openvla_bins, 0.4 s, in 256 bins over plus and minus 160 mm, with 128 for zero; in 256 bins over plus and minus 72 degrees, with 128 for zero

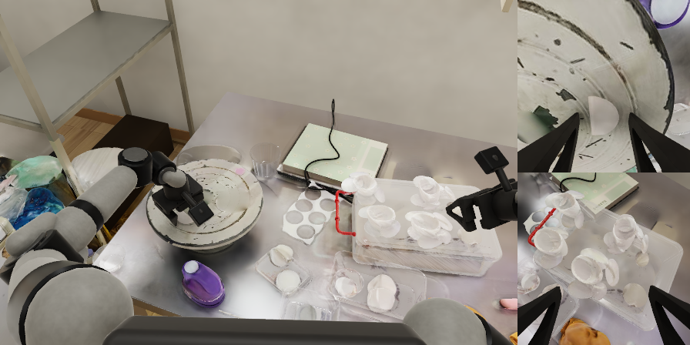R 435 65 849, -24 6 97, 93 -29 25, 90. L -186 105 1002, 0 69 73, -73 50 -47, 51. Camera 906, -3 -71 -70

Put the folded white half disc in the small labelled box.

128 128 128 128 128 128 254 128 128 128 128 127 128 104
